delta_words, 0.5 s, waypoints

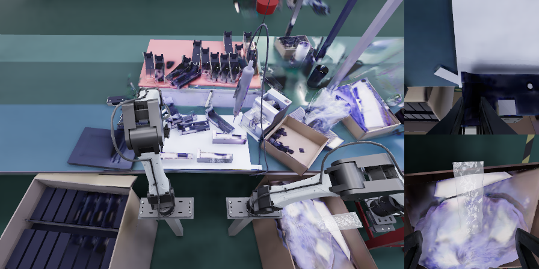R 646 833 178, 12 99 1, 9 0 -100, 97. L -174 778 428, 0 91 -41, 100 0 1, 17. Camera 843, 1 84 54, 100 -1 0

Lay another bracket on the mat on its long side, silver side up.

R right 0 open 1 L right 5 up 1 near 10 tipnear 6 close 14
